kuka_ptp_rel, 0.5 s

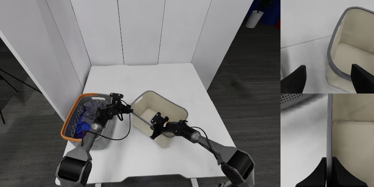R joints 35 96 -67 12 26 -24, 354 -28 196, 45 47 -76, 75 -66 4, 6. L joints -14 97 -80 -20 30 15, 467 143 276, 69 -36 -63, -37 -92 12, 60. Camera -73 72 968, 68 -3 -73, -5 -100 0

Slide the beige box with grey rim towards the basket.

R: PTP_REL {A1 0.07, A2 0.67, A3 -0.76, A4 0.09, A5 0.22, A6 -0.46}
R: GRIP(0.0)
L: PTP_REL {A1 -0.39, A2 4.92, A3 -2.34, A4 -2.18, A5 -1.87, A6 2.13}
L: GRIP(57.9)
